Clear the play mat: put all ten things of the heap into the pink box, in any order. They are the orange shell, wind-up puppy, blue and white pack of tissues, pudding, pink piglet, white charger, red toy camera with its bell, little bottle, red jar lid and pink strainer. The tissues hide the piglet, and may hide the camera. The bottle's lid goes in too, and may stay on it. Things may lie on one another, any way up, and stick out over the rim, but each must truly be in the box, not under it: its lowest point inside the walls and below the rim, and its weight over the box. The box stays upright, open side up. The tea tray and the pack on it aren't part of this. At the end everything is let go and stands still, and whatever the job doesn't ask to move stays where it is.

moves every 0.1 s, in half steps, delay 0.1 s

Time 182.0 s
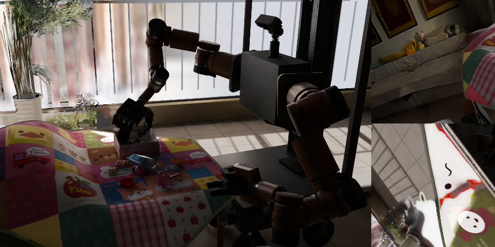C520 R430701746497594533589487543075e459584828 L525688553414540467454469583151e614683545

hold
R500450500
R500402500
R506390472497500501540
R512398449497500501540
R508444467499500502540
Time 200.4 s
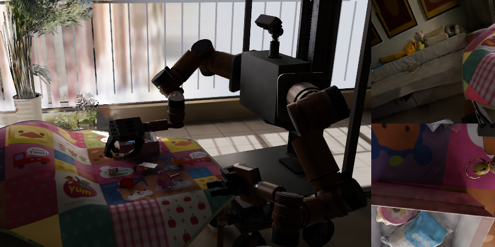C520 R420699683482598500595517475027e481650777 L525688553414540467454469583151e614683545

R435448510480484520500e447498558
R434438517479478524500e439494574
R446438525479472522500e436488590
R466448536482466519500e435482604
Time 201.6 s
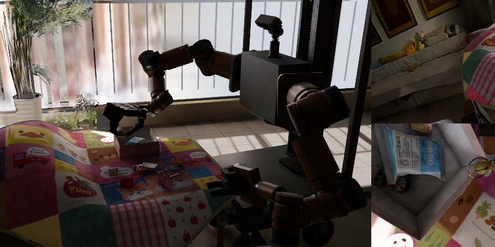C520 R424685713492592461589524539027e457633833 L525688553414540467454469583151e614683545

R523512536506492494500e501482532
R508506513e500494511
hold
hold
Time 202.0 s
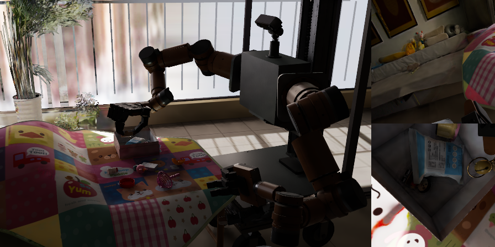C520 R427687717496593464588520542027e457631839 L525688553414540467454469583151e614683545

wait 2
R500510500
R500522500
R500524500
R500512500500500500536
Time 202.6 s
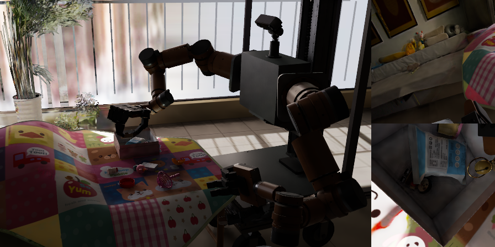C520 R427690717496593464588520542039e457632838 L525688553414540467454469583151e614683545

R500502500500500500536
R500500500500500500511
hold
hold
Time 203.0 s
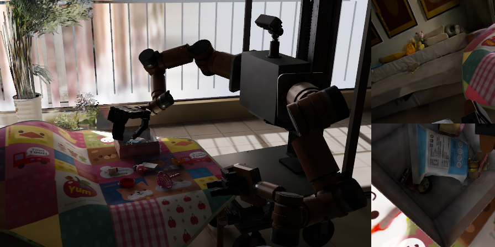C520 R427691717496593464588520542061e457633838 L525688553414540467454469583151e614683545

hold
hold
hold
R500450500
R500402500
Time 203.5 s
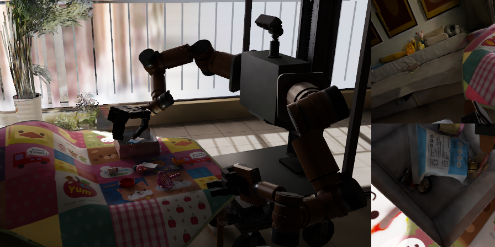C520 R427684717496593464588520543061e457629840 L525688553414540467454469583151e614683545

R498426499497500501530
R498468499497500501530
R500492500500500500509e496484494
Re496486492
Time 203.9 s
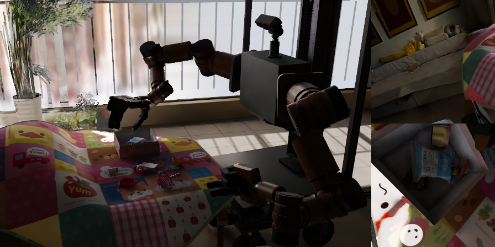C520 R427677717496593463588521542090e456623842 L525688553414540467454469583151e614683545

hold
hold
hold
R501502496e501502498
R503506486504496501500e498508493
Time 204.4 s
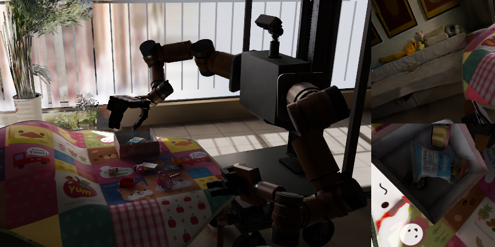C520 R427677716496593464588521543090e456623840 L525688553414540467454469583151e614683545

R508510471506494502500e498514487
R513514458507492505500e497522478
R517518447509488505500e499530472
R520520439511488506500e501536467
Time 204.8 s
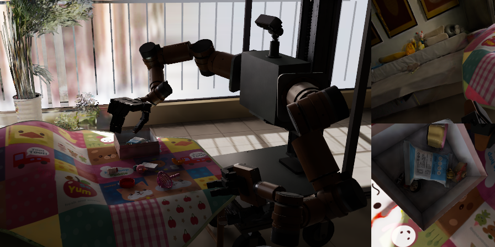C520 R430680708495595469584521550090e456627836 L525688553414540467454469583151e614683545

R521522435511488504500e503540463
R525522430511484504500e507546458
R527522431511484506500e510550455
R528522434511484504500e513552453
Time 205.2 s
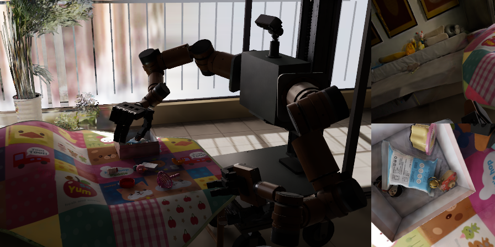C520 R435686694493597477577519561090e457637827 L525688553414540467454469583151e614683545

R529522436512482502500e518554451
R530520441509482503500e522554451
R532520448508484501500e526554452
R531522456506484500500e529552455
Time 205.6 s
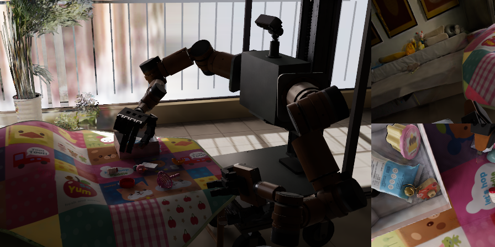C520 R442691680493599486566515573090e462649816 L525688553414540467454469583151e614683545

R533518463505482498500e535558457
R532522471503482497500e535550457
R532522477501482496500e535544462
R531518486500484494500e534540464
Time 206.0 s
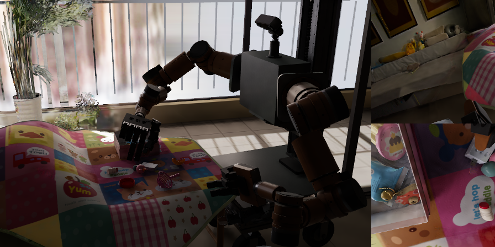C520 R450696675497599488555512583090e469659807 L525688553414540467454469583151e614683545

R529518491499486496500e534536470
R530518494498486493500e532532471
R529514498496488492500e528526474
R523512500496490494500e526522482
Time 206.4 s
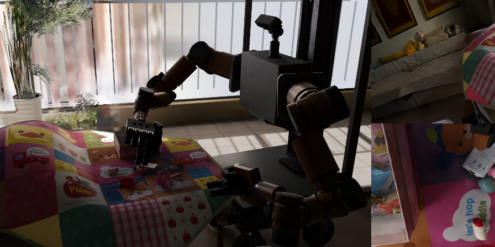C520 R455699674501599486548511587090e474665802 L525688553414540467454469583151e614683545

R519510500497492497500e521516484
R515506501497494497500e514512490
R508504501e508506495
Re503502499
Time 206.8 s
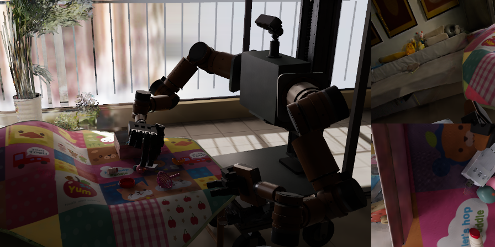C520 R458701674504599484544512589090e478668799 L525688553414540467454469583151e614683545

hold
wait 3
R500512500
R500524500
R500528500
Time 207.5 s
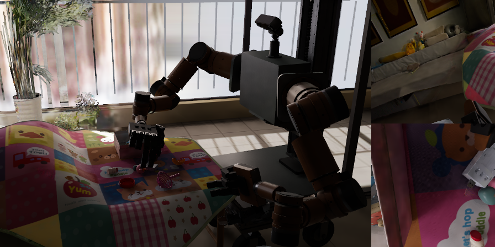C520 R458704674504599485544512589090e479668798 L525688553414540467454469583151e614683545

R500518500
R502512501
R500516500
R500512500500500500486
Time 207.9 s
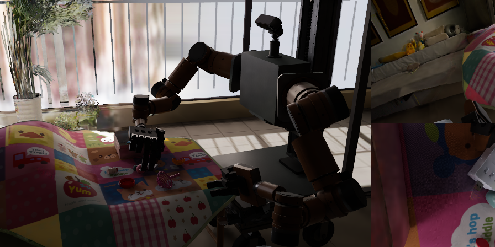C520 R458708674504599485544512589083e480669797 L525688553414540467454469583151e614683545

R501504498501500498486
R500504500500500500489
R500506500500500500489
R500506500500500500489
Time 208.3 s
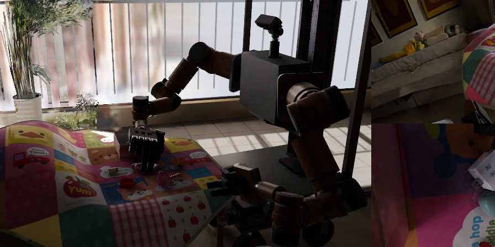C520 R458709674504599485544512589059e480669797 L525688553414540467454469583151e614683545

R500504500500500500490
R500504500500500500488
R500504500500500500490
R500502500500500500485
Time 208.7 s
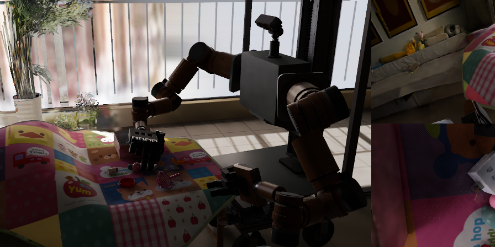C520 R458710674504599485544512589039e481669796 L525688553414540467454469583151e614683545

R500500500500500500492
R500500500500500500485
R500500500500500500491
R500500500500500500494
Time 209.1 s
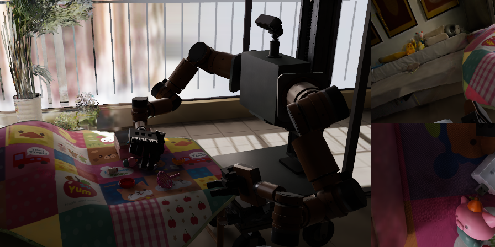C520 R458710674504599485544512589022e481669796 L525688553414540467454469583151e614683545

hold
hold
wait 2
R500450500
R500402500
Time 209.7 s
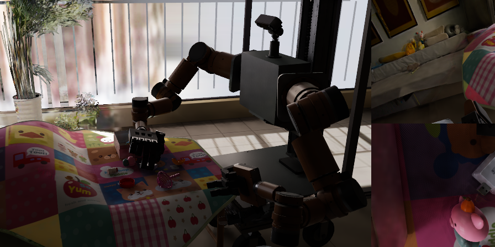C520 R459702674506599485544511589023e478667798 L525688553414540467454469583151e614683545

R497390501
R498390499
R487396523
R479404548
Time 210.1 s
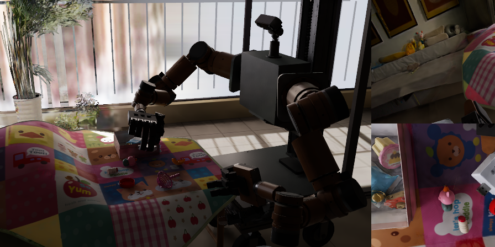C520 R457679677505599485544511589023e469660807 L525688553414540467454469583151e614683545

R469422568
R464434581
R462440586
R462442586
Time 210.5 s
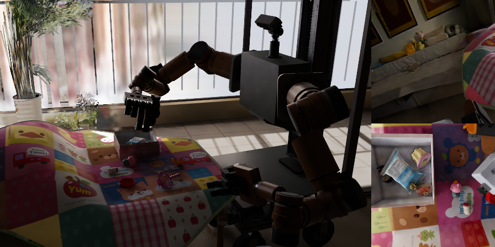C520 R451666692505599485543512589023e463654819 L525688553414540467454469583151e614683545

R478468549
R491494512
hold
hold
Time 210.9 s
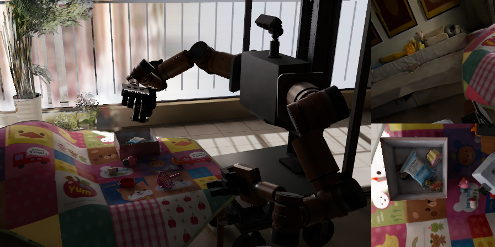C520 R449662698504599485544512589023e460651827 L525688553414540467454469583151e614683545

R497512509503500497500e500500506
R484546533510500491500e500498519
R471580564514500484500e500496536
R463598591516500478500e499492549
R459596608515502476500e502488554
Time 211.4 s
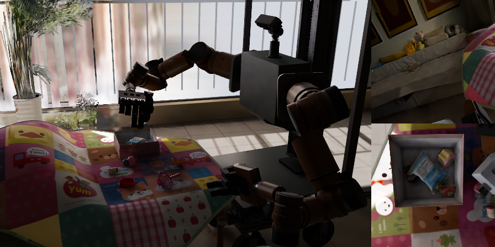C520 R443676711515599494543499590023e460650833 L525688553414540467454469583151e614683545

R459580615511504474500e502484554
R458558610506506477500e503482552
R460536598500508483500e503482546
R466518577498508489500e502484535
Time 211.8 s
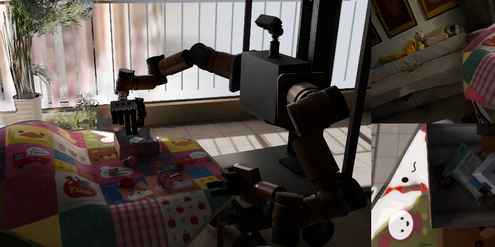C520 R435689734530595497546489588023e461647842 L525688553414540467454469583151e614683545

R477508545498504493500e501490520
R490502516e501496504
hold
hold
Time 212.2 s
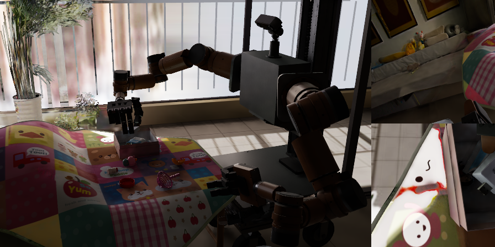C520 R432690740533594496547488588023e461645846 L525688553414540467454469583151e614683545

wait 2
R500512500
R500524500
R502522501
R500510500500500500525
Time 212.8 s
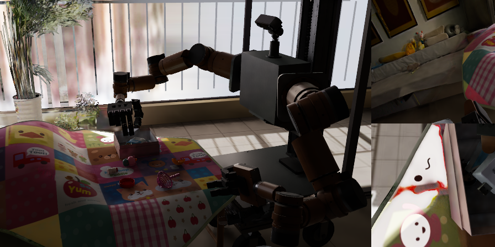C520 R432694740533594496547488588030e461647845 L525688553414540467454469583151e614683545

R500502500500500500525
R500500500500500500508
hold
hold
